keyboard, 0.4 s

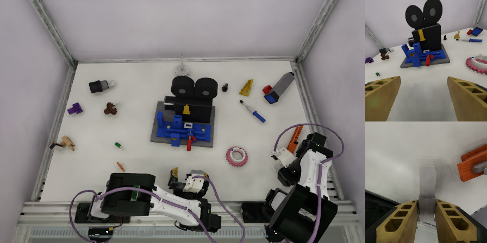R 374 920 277, -1 100 1, 86 0 51, 26. L 3 860 283, 0 23 97, 97 23 -5, 83. Camera 966, -2 87 49, 100 2 0

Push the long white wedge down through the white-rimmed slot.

R> x26 L> x1
